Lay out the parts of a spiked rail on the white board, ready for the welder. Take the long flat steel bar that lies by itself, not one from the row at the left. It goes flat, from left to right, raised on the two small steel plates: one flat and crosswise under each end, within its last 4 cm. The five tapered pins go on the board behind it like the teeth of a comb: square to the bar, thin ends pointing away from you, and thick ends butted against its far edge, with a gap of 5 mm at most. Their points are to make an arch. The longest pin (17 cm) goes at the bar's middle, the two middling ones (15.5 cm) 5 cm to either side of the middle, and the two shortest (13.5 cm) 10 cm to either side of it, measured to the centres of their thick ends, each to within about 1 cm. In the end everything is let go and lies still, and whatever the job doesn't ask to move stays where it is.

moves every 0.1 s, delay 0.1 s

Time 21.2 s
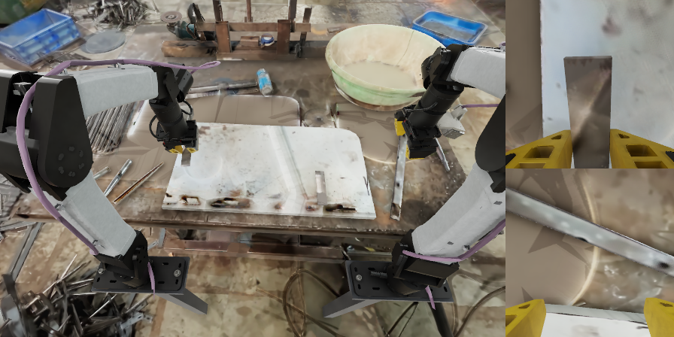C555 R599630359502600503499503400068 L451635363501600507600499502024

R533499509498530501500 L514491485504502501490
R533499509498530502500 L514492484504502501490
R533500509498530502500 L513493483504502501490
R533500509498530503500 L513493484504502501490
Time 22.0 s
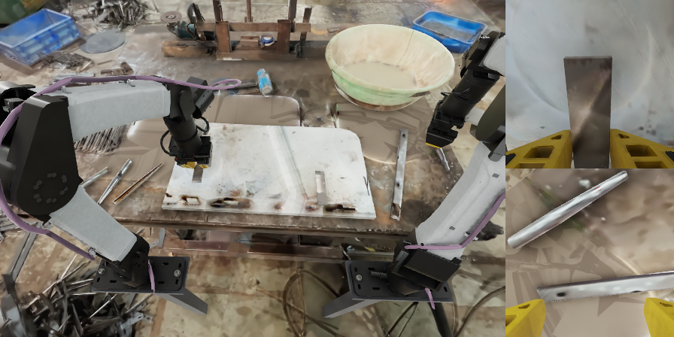C555 R621630367500600502446502416068 L461636350502600505600499493024

R516501501497520503500 L506492493504500501490
R514501501497519504500 L505493494504500501490
R516501504498518504500 L506493492504501501490
R512502500498514503500 L504493495504500501490
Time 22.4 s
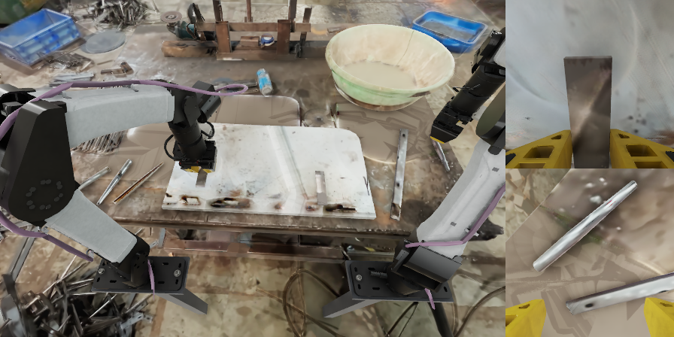C555 R628630369499600503431502427068 L464636347502600505600498491024

R509503498497513503500 L503493496505500501490
R507502498497511503500 L503493496504500501490
R508502501498511503500 L504493495504501501490
R509502499498511503500 L504492495504501501490
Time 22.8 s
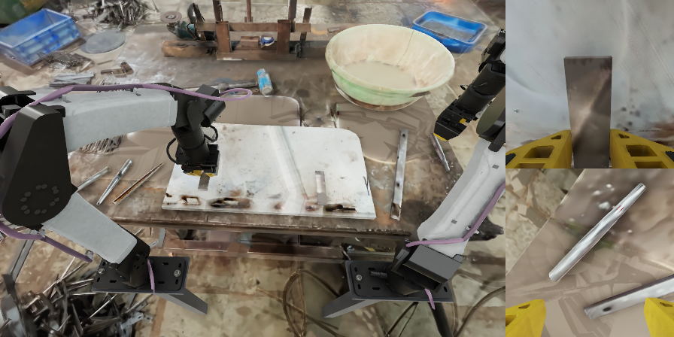C555 R631631370498600503424501435068 L466637345502600504599499490024

R506502498498509502500 L502493497504500501490
R505502498498508502500 L501494496504500501490
R504502498498507502500 L501495496504500501490
R505502499498507502500 L502495496504500501490
